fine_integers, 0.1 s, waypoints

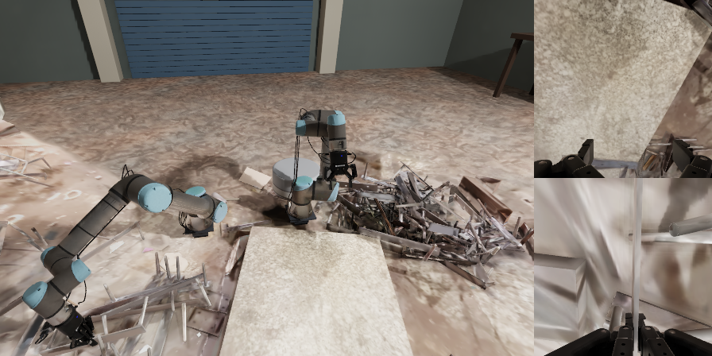R 644 -692 78, 7 35 -94, -100 2 -7, 7. L 377 360 486, 48 0 -88, 2 100 1, 88. Camera 1375 -144 1206, -84 15 -53, 17 98 0
64436,-69186,7795,-19953,20055,2893,652,37749,36036,48563,278,26375,89,8755

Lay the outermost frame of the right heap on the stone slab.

64469,-69358,8021,-19960,20127,2839,0,37750,36036,48566,277,26374,89,8760
